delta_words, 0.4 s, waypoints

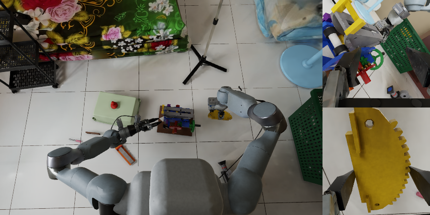R 400 1404 429, 14 99 -7, 5 6 100, 75. L -13 1257 344, 93 8 37, 29 -78 -55, 61. Camera 1515, 0 95 32, 100 0 0

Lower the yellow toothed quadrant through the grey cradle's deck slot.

R left 61 up 75 near 43 tipaway 8 cw 25 tipleft 20 close 14 L right 57 down 7 near 71 tipaway 29 cw 10 tipleft 1 close 1
